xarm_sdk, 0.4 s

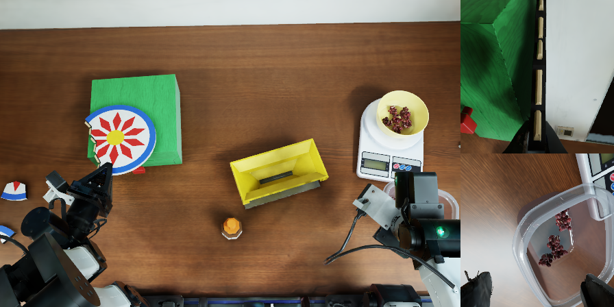R 171 -299 117, 27 -28 -92, 73 -56 38, 59. L 293 315 117, 94 -31 -16, 15 -7 99, 10. Camera 28 40 906, 35 1 -94, -1 -100 -1
right.set_servo_cartesian([171.3, -298.6, 116.8, 157.4, 2.8, 51.1])
right.set_gripper_position(522)
left.set_servo_cartesian([293.3, 314.8, 117.4, 99.4, -0.8, 71.5])
left.set_gripper_position(85)

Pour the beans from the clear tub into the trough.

right.set_servo_cartesian([161.3, -320.3, 108.0, 170.5, 19.2, 67.5])
right.set_gripper_position(481)
left.set_servo_cartesian([290.9, 305.8, 138.7, 100.9, -1.8, 70.3])
left.set_gripper_position(0)
